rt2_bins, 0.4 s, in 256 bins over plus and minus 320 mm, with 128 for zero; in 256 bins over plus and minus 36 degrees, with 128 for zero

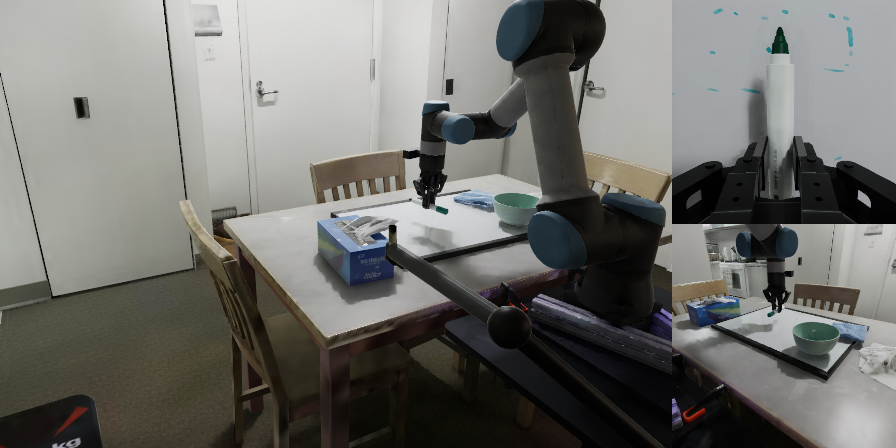R 603 28 89, 0 0 -100, 17 -98 0, 17. Camera -557 976 596, 82 -44 -37, -47 -88 0

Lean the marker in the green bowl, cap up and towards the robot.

0 112 84 137 122 141 113 254
